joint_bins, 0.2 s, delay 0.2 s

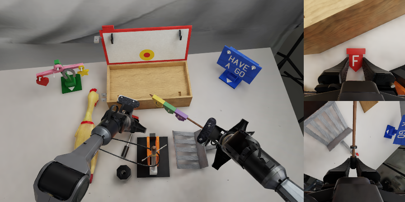R joints 28 82 -56 -19 61 -14, 274 -223 164, 29 -19 -94, 72 -61 34, 14. L joints -26 125 -80 -2 30 1, 423 90 15, 31 -16 -94, -45 -89 0, 35. Camera 94 30 899, 43 -4 -90, -9 -100 0

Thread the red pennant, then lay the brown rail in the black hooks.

128 128 128 128 128 128 0 127 114 122 126 141 129 0
